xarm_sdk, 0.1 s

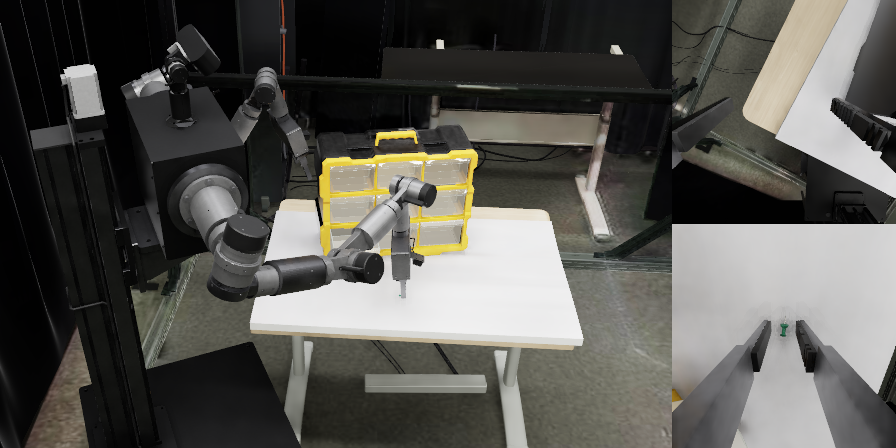R 485 -79 24, 8 -3 -100, -45 -89 -1, 24. L 392 401 139, 30 1 -95, 2 -100 0, 92. Camera -256 -1453 1286, 31 76 -56, 93 -38 0
right.set_servo_cartesian([484.5, -78.5, 23.7, -179.6, -5.0, -26.9])
right.set_gripper_position(220)
left.set_servo_cartesian([392.5, 401.1, 138.7, -180.0, -17.4, 1.3])
left.set_gripper_position(850)

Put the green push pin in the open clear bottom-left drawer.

right.set_servo_cartesian([484.6, -78.8, 17.7, -179.7, -5.0, -26.6])
right.set_gripper_position(230)
left.set_servo_cartesian([392.5, 401.0, 138.7, -180.0, -17.4, 1.4])
